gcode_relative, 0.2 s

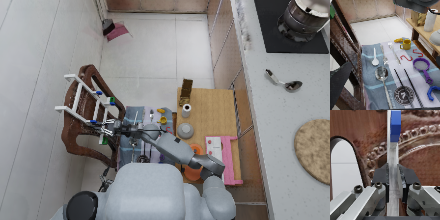R 350 332 480, 0 95 32, 100 0 0, 14. L 180 195 330, 91 -19 -38, -20 -98 1, 100. Camera 28 -34 1420, 41 2 -91, 5 -100 1

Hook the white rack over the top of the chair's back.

T1 G91 G1 X0.0 Y-0.8 Z-10.6 A0.0 B0.0 C0.0 S0.0
